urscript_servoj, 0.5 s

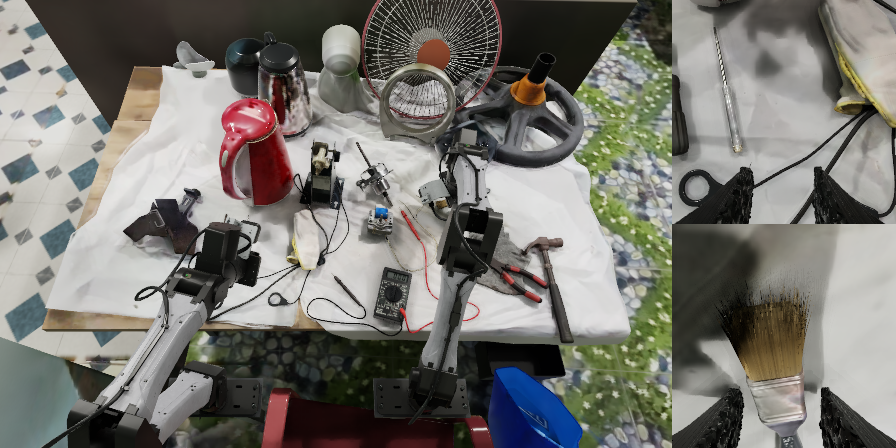R joints -13 145 128 -62 10 -116, 517 -374 14, 15 -21 -97, 97 22 10, 40. L joints -14 60 42 -35 0 1, 277 161 131, 59 -15 -79, -26 -97 -1, 32. Camera -101 -21 968, 49 -2 -87, 0 -100 2
servoj([-0.2187, 2.5297, 2.2393, -1.0774, 0.1719, -2.0253]) # right
rq_move(147) # right
servoj([-0.2421, 1.0397, 0.7385, -0.6144, -0.0009, 0.0102]) # left
rq_move(167) # left

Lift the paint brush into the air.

servoj([-0.2188, 2.5340, 2.2468, -1.0775, 0.1725, -2.0241]) # right
rq_move(255) # right
rq_move(92) # left
